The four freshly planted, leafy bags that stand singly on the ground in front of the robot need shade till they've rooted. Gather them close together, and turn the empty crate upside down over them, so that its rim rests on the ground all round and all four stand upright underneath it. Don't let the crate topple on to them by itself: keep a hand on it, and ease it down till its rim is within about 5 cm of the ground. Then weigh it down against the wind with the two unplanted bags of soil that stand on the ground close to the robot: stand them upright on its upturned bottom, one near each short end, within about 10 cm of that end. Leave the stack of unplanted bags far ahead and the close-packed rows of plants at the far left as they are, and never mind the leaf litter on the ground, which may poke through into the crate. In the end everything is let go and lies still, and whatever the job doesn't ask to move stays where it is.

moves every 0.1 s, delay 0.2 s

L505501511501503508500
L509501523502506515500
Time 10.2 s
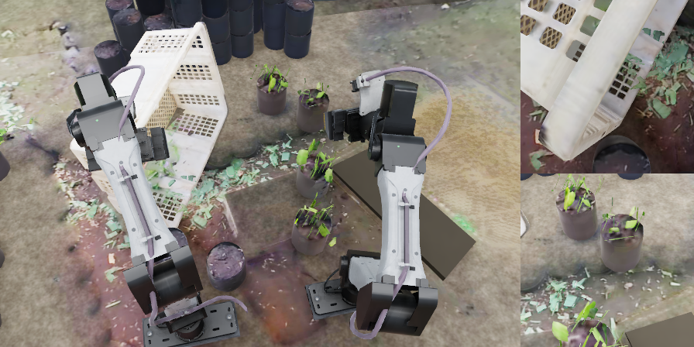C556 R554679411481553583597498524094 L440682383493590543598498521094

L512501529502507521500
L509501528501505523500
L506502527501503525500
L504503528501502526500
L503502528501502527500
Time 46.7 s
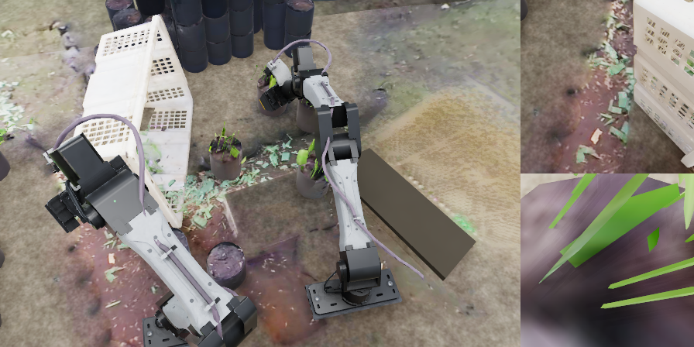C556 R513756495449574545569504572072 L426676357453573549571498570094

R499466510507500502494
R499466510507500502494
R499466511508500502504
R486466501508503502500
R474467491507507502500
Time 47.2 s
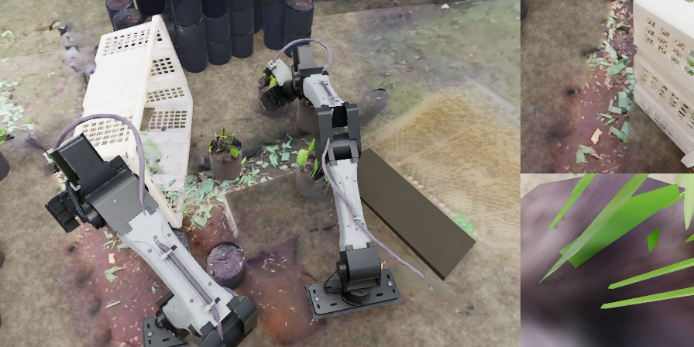C556 R513756495450574545570504572072 L426676357453573549571498570094

R469469480504509502500
R460466471502510502500
R457466470503510502500
R464466474503511502500
R469465476504513502500
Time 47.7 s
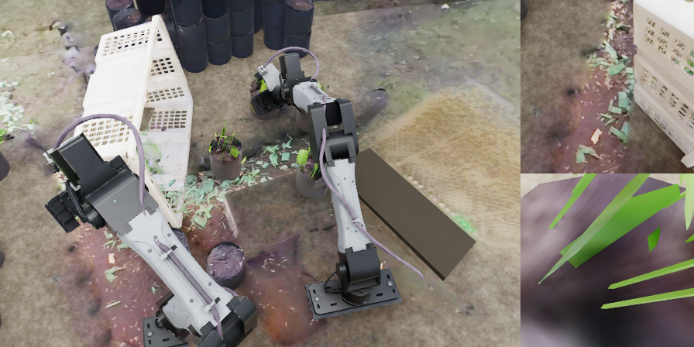C556 R502757489455573552577501564073 L426676357453573549571498570094

R473465478505515501500
R478464480505515501500
R476466479505516501500
R476467480506515501500
R478468482506515501500
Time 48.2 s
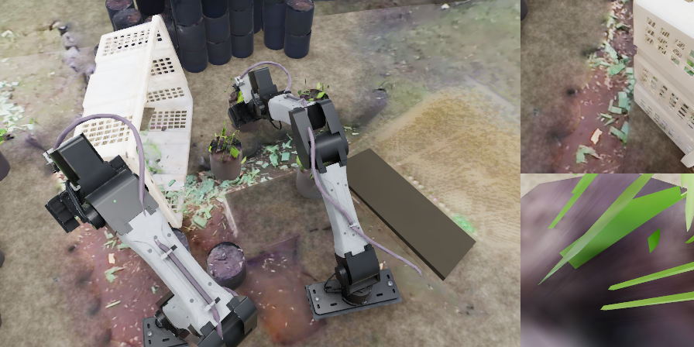C556 R489757479463574556584501554073 L426676357453573549571498570094

R486468488506512501500
R493473494506511501500
R500478498506510501500
R502482499506509501500
R502484498506507500500
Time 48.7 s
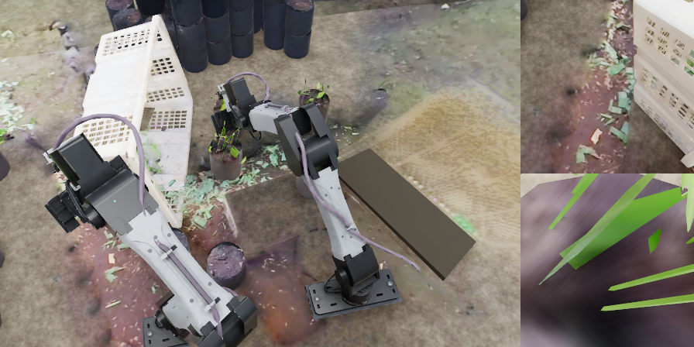C556 R480757472469574560589501545073 L426676357453573549571498570094

R501486496505506499500
R501488496504505499500
R501491495504505499500
R500493494503505499500
R499495493503504499500
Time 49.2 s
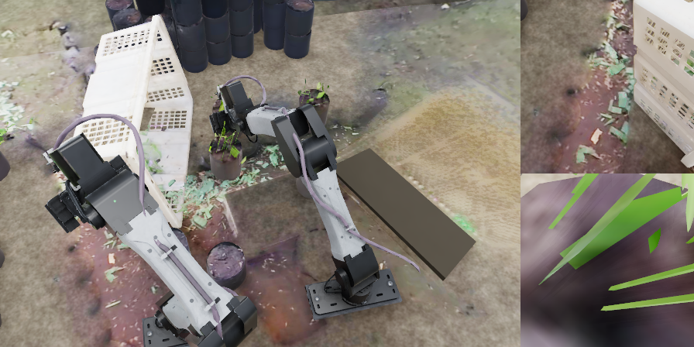C556 R480757473471571564591500541073 L426676357453573549571498570094

R500495493502504499500
R500495493502503498500
R501495493501502498500
R501495493
R501495494
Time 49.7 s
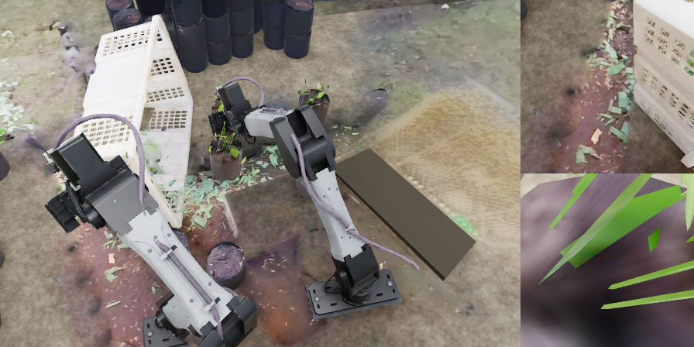C556 R479757473473570565592500538073 L426676357453573549571498570094

R501495494
R501495494
R502495495
R502495498
R502495500
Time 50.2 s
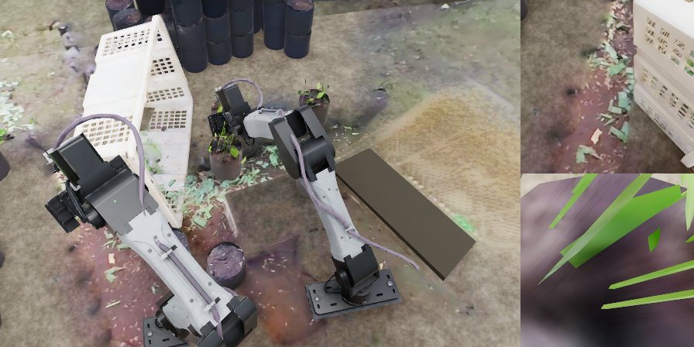C556 R479757471474571566593499537073 L426676357453573549571498570094

R502495502
R502496502
R502495502
R502495502
R502496502
R501496502
R501496502
